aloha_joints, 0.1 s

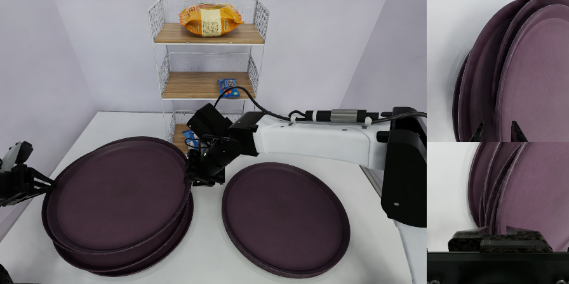R joints 55 125 104 -38 -11 56, 282 66 125, 12 53 -84, -7 85 52, 25. L joints 30 63 37 -42 38 7, 246 421 137, 55 -37 -75, 9 -86 50, 24. Camera -84 5 589, 75 0 -66, 1 -100 1
[0.516, 1.097, 0.646, -0.737, 0.655, 0.127, 0.25, 0.963, 2.175, 1.816, -0.666, -0.193, 0.984, 0.26]

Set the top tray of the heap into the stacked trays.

[0.487, 1.103, 0.611, -0.674, 0.643, 0.092, 0.20, 0.969, 2.191, 1.825, -0.655, -0.191, 0.961, 0.19]
